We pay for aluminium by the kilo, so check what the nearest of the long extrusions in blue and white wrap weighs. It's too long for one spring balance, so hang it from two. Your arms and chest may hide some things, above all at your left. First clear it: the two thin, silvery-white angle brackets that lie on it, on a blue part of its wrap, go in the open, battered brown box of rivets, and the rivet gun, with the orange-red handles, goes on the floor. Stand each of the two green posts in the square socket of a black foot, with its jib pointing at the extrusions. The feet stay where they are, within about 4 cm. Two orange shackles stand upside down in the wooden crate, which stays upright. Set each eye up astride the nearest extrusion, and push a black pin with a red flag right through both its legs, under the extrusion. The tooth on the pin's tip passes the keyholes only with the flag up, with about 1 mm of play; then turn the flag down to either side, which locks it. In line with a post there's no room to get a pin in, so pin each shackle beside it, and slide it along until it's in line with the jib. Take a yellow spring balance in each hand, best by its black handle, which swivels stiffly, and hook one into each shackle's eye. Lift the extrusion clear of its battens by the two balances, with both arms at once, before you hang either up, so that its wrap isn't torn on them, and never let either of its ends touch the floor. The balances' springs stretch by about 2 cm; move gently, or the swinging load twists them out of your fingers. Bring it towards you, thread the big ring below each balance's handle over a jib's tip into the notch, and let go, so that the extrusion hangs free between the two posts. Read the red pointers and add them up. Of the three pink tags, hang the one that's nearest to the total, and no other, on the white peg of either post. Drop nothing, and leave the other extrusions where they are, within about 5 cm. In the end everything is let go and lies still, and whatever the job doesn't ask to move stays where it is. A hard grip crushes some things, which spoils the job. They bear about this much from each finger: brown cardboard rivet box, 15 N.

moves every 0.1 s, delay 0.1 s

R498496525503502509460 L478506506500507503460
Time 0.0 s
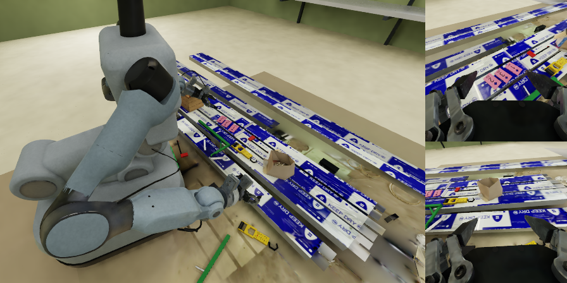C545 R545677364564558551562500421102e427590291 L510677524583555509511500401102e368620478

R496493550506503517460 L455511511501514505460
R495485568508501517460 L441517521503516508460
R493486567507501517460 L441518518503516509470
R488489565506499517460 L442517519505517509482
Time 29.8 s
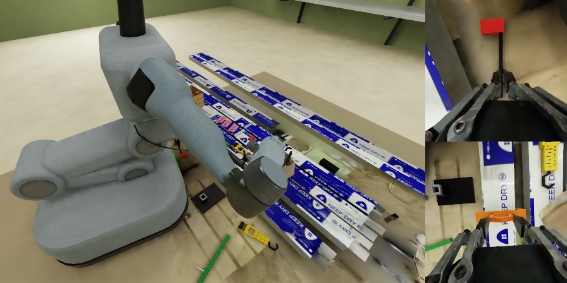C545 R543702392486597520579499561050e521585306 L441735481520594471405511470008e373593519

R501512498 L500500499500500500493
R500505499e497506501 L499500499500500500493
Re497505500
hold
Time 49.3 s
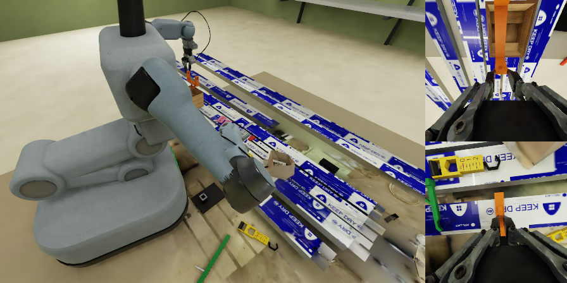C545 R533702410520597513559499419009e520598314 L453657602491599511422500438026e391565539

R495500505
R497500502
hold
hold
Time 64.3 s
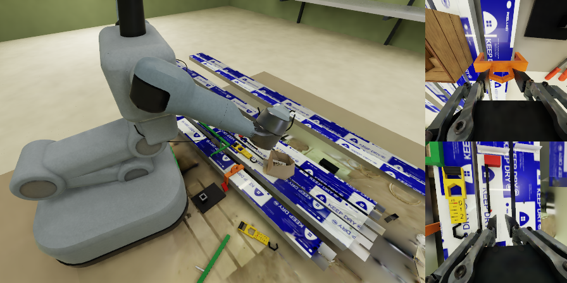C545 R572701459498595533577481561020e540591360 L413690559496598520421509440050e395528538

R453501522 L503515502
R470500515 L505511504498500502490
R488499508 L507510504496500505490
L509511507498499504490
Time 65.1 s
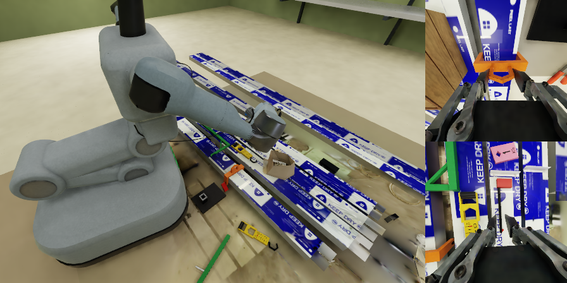C545 R558702465497594533577481560020e539594360 L415703560489598514420500440050e388546539

L501521501
L501510502
L502503501
L502500501
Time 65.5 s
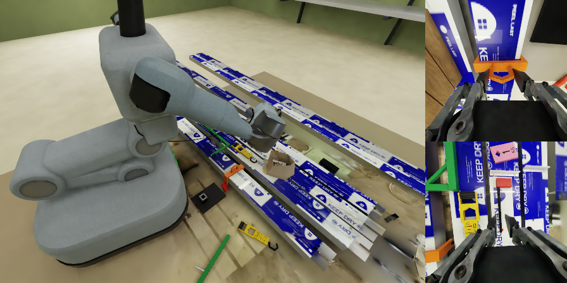C545 R558702465497594533578481560020e539594360 L415710560489598514420499439050e384556537

L502500501
hold
hold
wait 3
R499513505 L500500500500500500521
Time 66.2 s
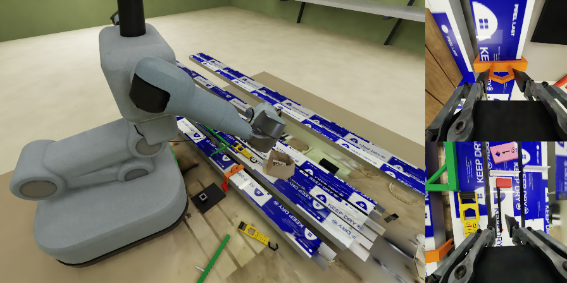C545 R558702465497594533578481560020e539594361 L415710560489598514421500439050e384556537

R499526510 L500500500500500500520
R497528509 L502488498500500500516
R499523505 L503475496500500500505
R502516503 L503469494
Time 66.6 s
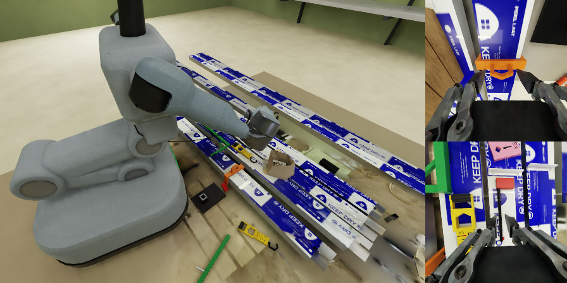C545 R558710469497594534578481560020e537598366 L416707561489598514421500439068e385553538

R500512503 L501471490
R500508502 L499484491
R499506501 L499496494
R499503500499500499480 L498501495
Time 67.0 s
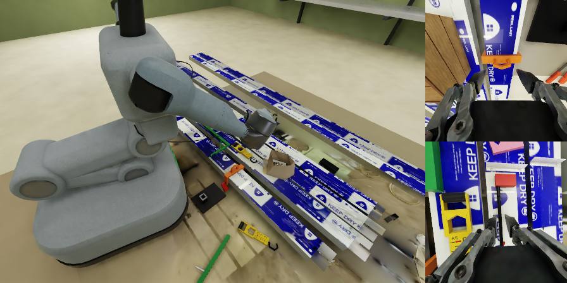C545 R558714470497594534578481560020e535600369 L417698560489598515421501439069e390541539

R499502500499500499480 L499501496
R498501501500500500489 L499501496
R497501501500500500493 L499501496
R498501501500500500493 L498501497
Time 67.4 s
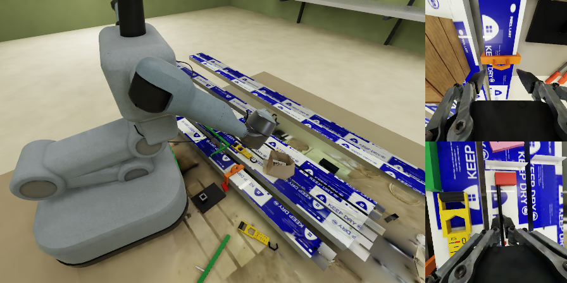C545 R558714470498594533578481559008e535600369 L417698559489598515421500439069e390541539

R498501501500499500493 L499501498
R498500500
hold
hold
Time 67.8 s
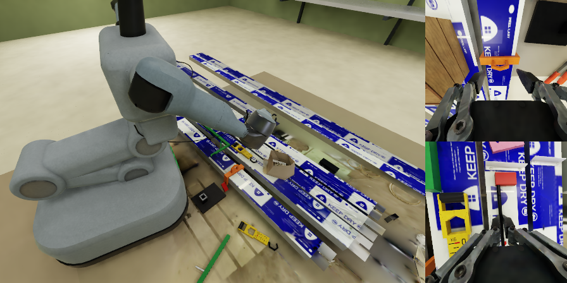C545 R558714470498594534578481560008e535600369 L417698559489598514421500439069e390542539

hold
hold
R500479499 L521502483491493500463
R499459499 L541505466481486500463
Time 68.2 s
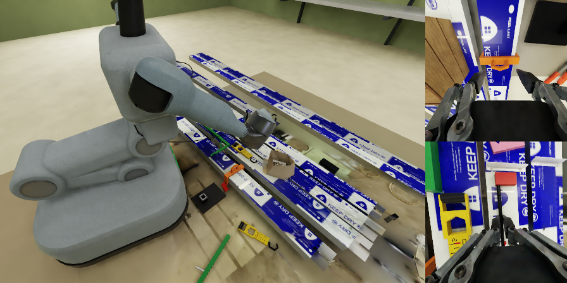C545 R557714470497594533578481560008e535599369 L417699556488599511422497438064e389544539

R489449504502489498493 L557504465478483497473
R474451506503479497493 L555503467479481497491
R463462502503472496493 L550502463478479496500
R459468500503469496493 L547500460477478496500
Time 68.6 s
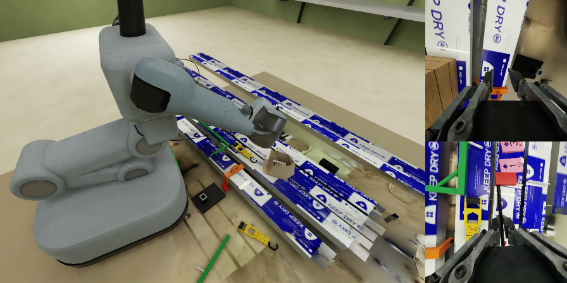C545 R551697469494594533564478573008e541591362 L436700537490596475439474425033e384564536

R458471498503468496493 L539498461477479497500
R460471499503468495493e506486495 L536497458477478496500
R460471498502469495493e505488497 L529494458478478496500
R458470500503469496493 L524492457478478497500e491524486
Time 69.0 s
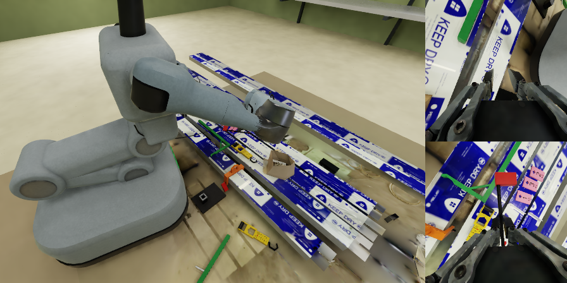C545 R534686467485594531523473593008e544583360 L453699517509581442461449423033e383580532

R460470500504469496493 L520490457478477497500e486520484
R460472497503469496493 L519488456478477496500
R460472497502468496493 L514485457479477495500
R459471499503468495493 L513481456480476495500
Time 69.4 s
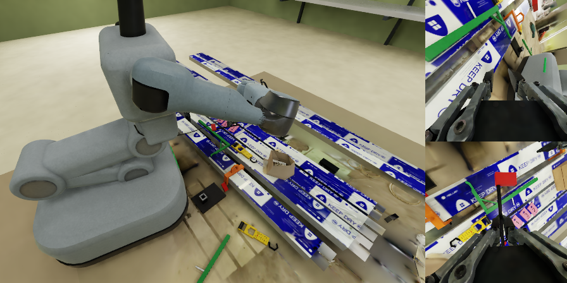C545 R518675465478594525478470593008e546577361 L463693498536557426481427435033e377588525

R460471499503469495493e502489514 L510477455480477494500
R459471498503469496493e501491516 L510472454480477493500
R475481502503482498493 L508469456481476492500
R493492503501495499493 L507464457482476491500
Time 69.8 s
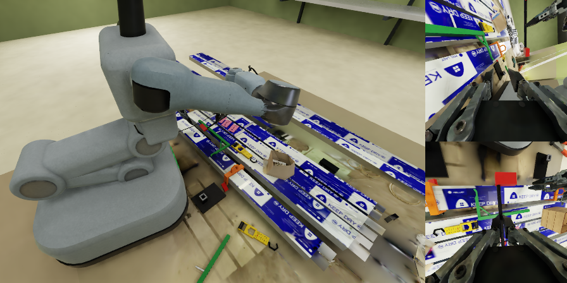C545 R503665463474595518441469574008e547572366 L468682480566530431493411455033e364590513

R501498501 L506461459482475491500
R500498502 L507458460482475490500
R500498502 L503475475490486494500
R500498502 L500492492497496498500
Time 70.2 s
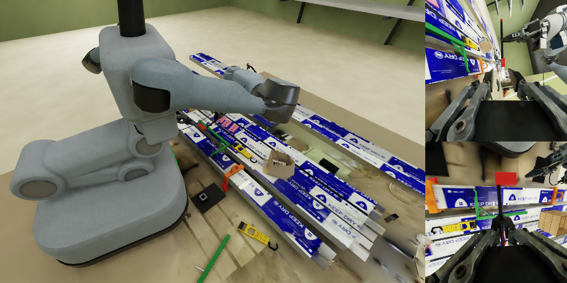C545 R502664463474595518439470573008e547571367 L471667464588506453493403476033e351592495

L501500503
L501501502
L501501502
hold
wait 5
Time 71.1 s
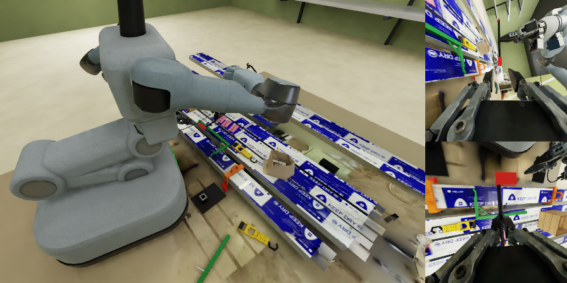C545 R502664463474595518439470573008e547571368 L471666463589504455493403476032e350593492

L518501492499500499500
L536502484
L536498481
L527496484
L516497489
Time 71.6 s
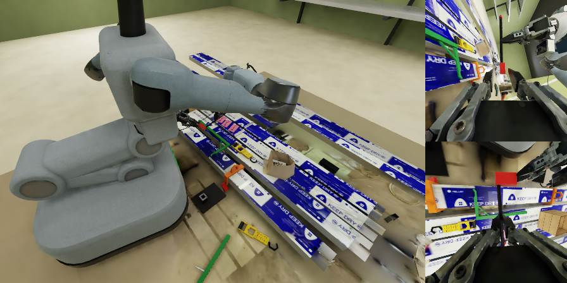C545 R502664463474595518439470573008e547571368 L483667459590504456492403477032e353599490

L509497492
L503498495499501499467
L501498496499501499467
L500500498499501500479
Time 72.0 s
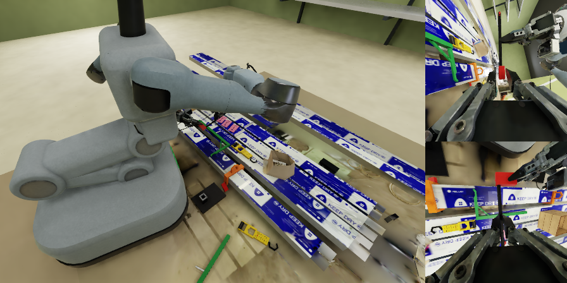C545 R502664463474595518439470573008e547571368 L486667457589502455491403478016e354602489

L499501498500500500489
L499501498500500500489
L499501498500500500489
L499500498
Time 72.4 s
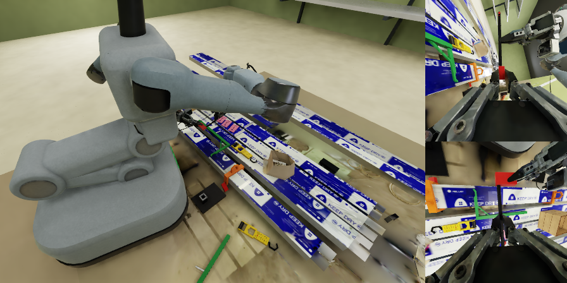C545 R502664463474595518439470573008e547571368 L486667457590502455491403478012e355602489

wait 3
R500500500500500500522
R500500500500500500522
R500500500500500500517
R500501500500500500505 L502499503
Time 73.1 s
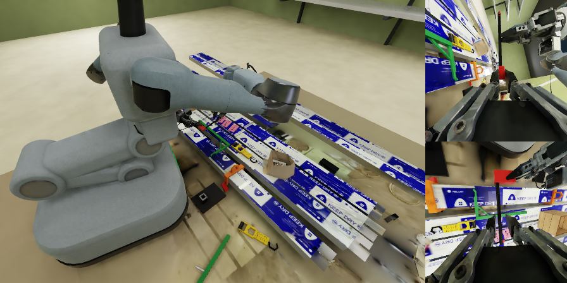C545 R502664464474595518439470573025e547571368 L485667456589502455491403478012e354602488

L502499503
L502499503
L501499502
R506481496501499500500
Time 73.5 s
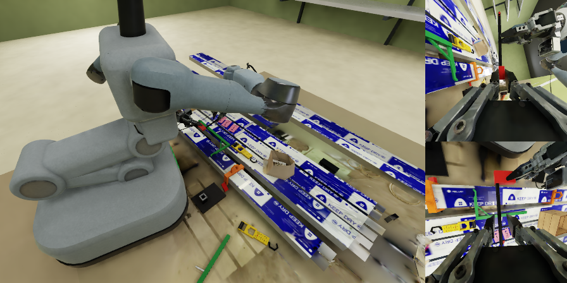C545 R502664464474595518439469573028e547570367 L486667456589502455491403478012e354602489

R512461493502498499500
R513467499511491495509 L478507514505498503490
R505485504518484493509 L456514527510496505490
R496505503519480494507 L443520532512495507490
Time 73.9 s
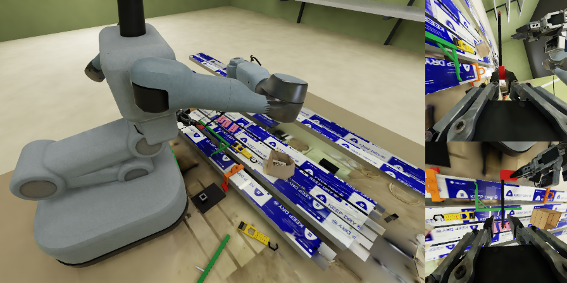C545 R507653463477594526431465563033e548567360 L481668460590506458493404473012e352598489

R494513506520478493500 L443520531512495507490
R493522506518478493500 L442520531513495507490
R493526508517477493500e496512488 L442519531513495507490e483468489
R495534510515476493500e500502502 L441519529514495508490e484469486
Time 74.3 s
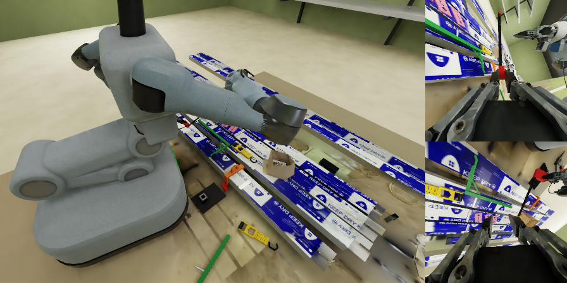C545 R507659468477586546411462525037e546575350 L459675474592520467504410456012e344583489

R502541509513476491500 L441519530515495509490
R504548510511475490500 L439519528516495510490
R505554509509475490500e502503532 L439518528517495510490
R512558507508475489500e500504536 L438518525518496511490
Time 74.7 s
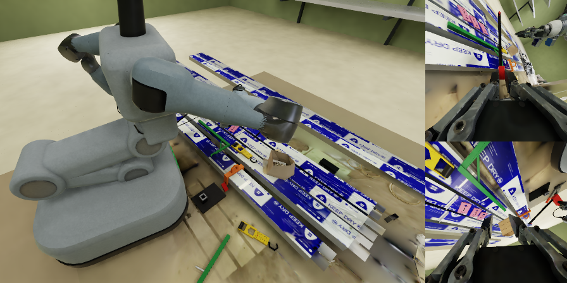C545 R507675474469579553405475482037e545577355 L435682486591536480517424437012e338571483

R519559504507475488500 L438518526519496511490e490481475
R525559499507476486500 L439519525518495512490e491485472
R528558495507476484500 L439521526518495513490
R520536494503487491500 L441523526518495515490
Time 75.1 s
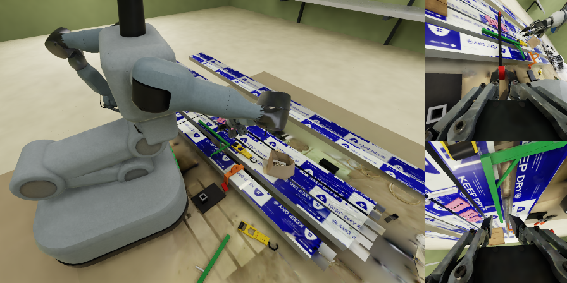C545 R513697476464578551417497445037e545580368 L411690496585553498531447421012e335563474

R509513496499498498500 L442526526517495516490
R502502500e498506496 L447530527513495518490
Re498507495 L450534530511494519490e499507485
L457538531507495520490e501513492
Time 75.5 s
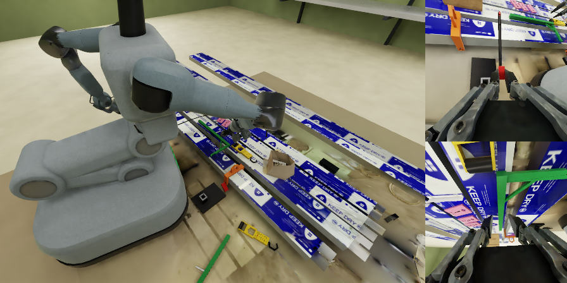C545 R516704475464580549421502439037e543583372 L389702508569571518547476415012e334562469

R502500499 L461542534503493521490
R502500499 L469542538500494521490
L472544536498495521490
L486526521499498512490
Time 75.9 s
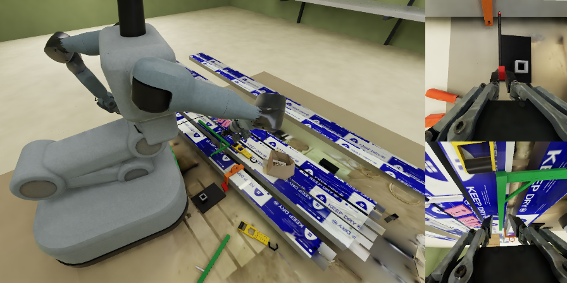C545 R517704475464580549421502439037e543584371 L372720522541588525559495420012e335568471

L498507506
L496502497
L496501498
L497501498
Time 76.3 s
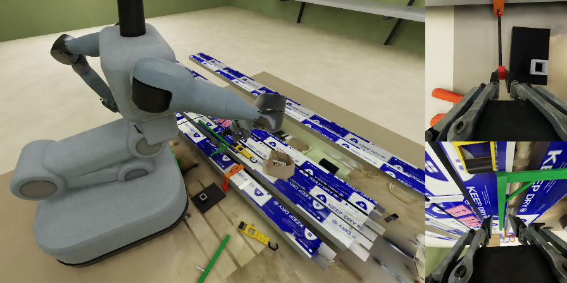C545 R517704475464580549421502439037e543584371 L371723526536590526560499420012e336571475

L498501498
L498501499
hold
hold
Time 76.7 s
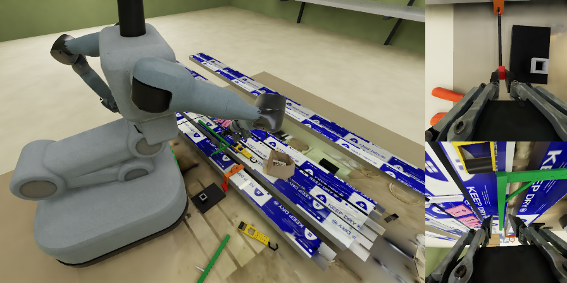C545 R517704475464580549421502439037e543584371 L371724525535590525560499420012e336571475

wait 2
R493512505 L503504503
R486524511 L506508506499500501490
R484526513 L507506507
R490522511 L506501506
